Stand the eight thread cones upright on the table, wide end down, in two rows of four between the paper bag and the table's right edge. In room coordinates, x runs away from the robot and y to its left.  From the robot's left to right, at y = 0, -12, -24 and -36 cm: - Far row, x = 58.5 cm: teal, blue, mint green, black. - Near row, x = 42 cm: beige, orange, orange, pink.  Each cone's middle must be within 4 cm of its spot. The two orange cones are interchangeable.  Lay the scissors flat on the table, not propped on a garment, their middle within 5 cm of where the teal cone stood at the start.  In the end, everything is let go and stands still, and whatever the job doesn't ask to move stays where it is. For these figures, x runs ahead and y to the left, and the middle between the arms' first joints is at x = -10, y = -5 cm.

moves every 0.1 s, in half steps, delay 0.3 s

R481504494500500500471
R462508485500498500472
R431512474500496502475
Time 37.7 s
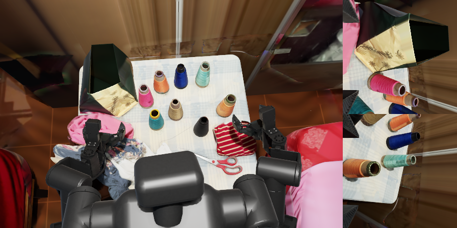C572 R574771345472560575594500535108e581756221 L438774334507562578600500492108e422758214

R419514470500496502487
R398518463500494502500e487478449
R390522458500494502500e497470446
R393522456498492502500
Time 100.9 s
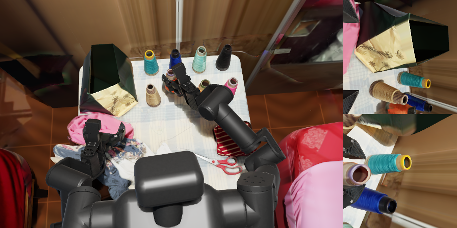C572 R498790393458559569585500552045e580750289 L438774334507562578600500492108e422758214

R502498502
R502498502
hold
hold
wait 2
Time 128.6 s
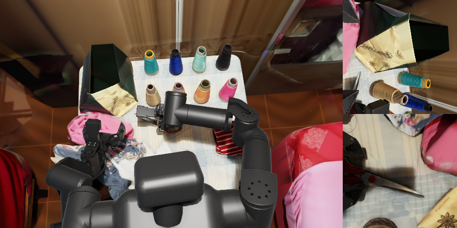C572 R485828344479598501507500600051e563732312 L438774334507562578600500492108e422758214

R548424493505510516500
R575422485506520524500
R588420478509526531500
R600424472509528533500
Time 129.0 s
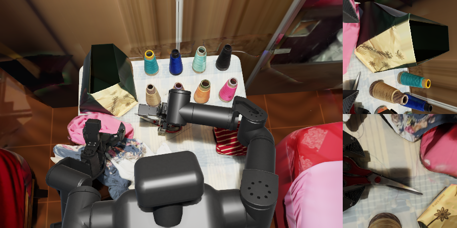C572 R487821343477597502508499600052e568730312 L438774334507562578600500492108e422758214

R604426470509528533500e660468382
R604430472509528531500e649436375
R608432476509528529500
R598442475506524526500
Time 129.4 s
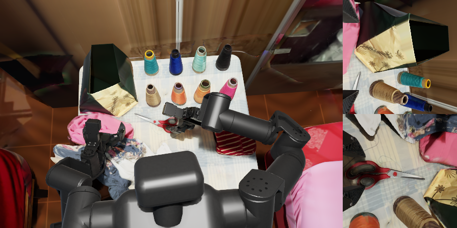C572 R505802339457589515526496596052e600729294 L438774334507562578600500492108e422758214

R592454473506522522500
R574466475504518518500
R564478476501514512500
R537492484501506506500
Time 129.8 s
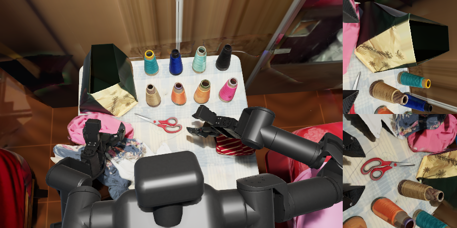C572 R521789336443577529542498591052e623714274 L438774334507562578600500492108e422758214

R517504488
R504504496
hold
hold
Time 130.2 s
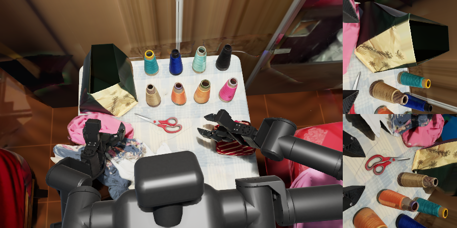C572 R532783333438570537551499586052e630693264 L438774334507562578600500492108e422758214

hold
hold
hold
hold
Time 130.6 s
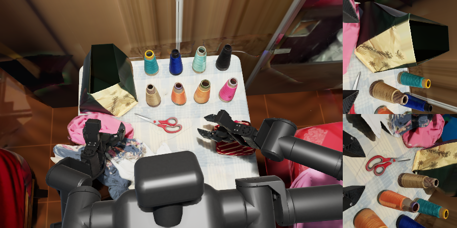C572 R532783332438570536551500586052e630693264 L438774334507562578600500492108e422758214

hold
hold
hold
hold
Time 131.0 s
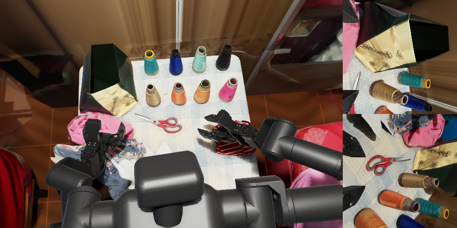C572 R532783332438570536551500586052e630693264 L438774334507562578600500492108e422758214

hold
hold
hold
hold
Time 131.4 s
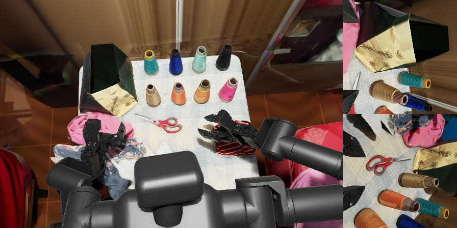C572 R532783332438570536551500586052e630692264 L438774334507562578600500492108e422758214

done
